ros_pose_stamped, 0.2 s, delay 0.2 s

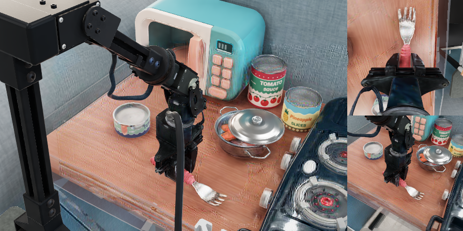R 247 6 39, -2 -1 -100, -100 7 2, 22. Camera -168 -289 552, 63 46 -63, 59 -80 0
pose: {position: {x: 0.2470, y: 0.0056, z: 0.0393}, orientation: {x: 0.683, y: -0.731, z: -0.005, w: 0.010}}
gripper: {position: 0.0217}

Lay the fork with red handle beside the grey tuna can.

pose: {position: {x: 0.2410, y: 0.0483, z: 0.0398}, orientation: {x: 0.691, y: -0.723, z: -0.004, w: 0.006}}
gripper: {position: 0.0000}
